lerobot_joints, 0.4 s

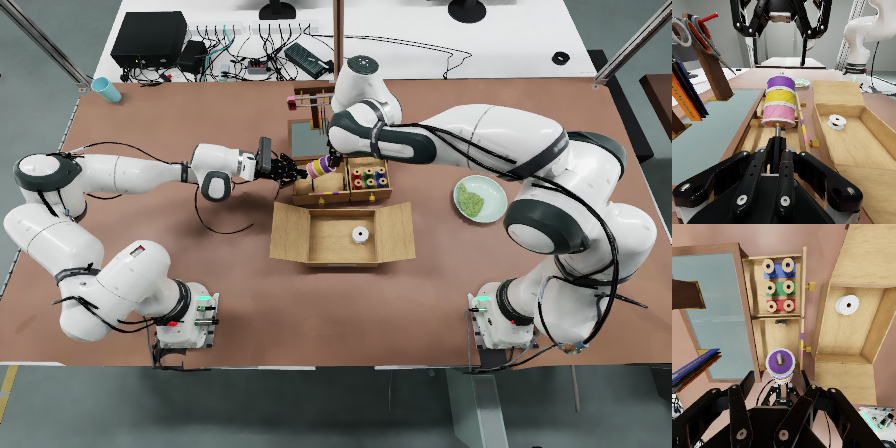R joints 60 23 -13 -95 17 128 127, 441 36 230, 1 22 -97, -100 -5 -2, 76. L joints 54 79 -64 -139 62 178 40, 434 135 127, 7 -90 -43, -100 -7 0, 18. Camera -110 8 1027, 37 1 -93, 0 -100 -1
{"right_j1.pos": 60.2, "right_j2.pos": 23.3, "right_j3.pos": -13.0, "right_j4.pos": -95.4, "right_j5.pos": 17.3, "right_j6.pos": 127.7, "right_j7.pos": 126.7, "right_grip.pos": 86, "left_j1.pos": 54.1, "left_j2.pos": 79.0, "left_j3.pos": -64.4, "left_j4.pos": -139.4, "left_j5.pos": 62.3, "left_j6.pos": 177.9, "left_j7.pos": 39.5, "left_grip.pos": 20}

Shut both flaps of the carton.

{"right_j1.pos": 57.5, "right_j2.pos": 6.8, "right_j3.pos": -12.7, "right_j4.pos": -115.5, "right_j5.pos": 24.5, "right_j6.pos": 135.4, "right_j7.pos": 117.5, "right_grip.pos": 55, "left_j1.pos": 48.7, "left_j2.pos": 66.9, "left_j3.pos": -65.1, "left_j4.pos": -138.8, "left_j5.pos": 59.1, "left_j6.pos": 177.1, "left_j7.pos": 31.1, "left_grip.pos": 0}
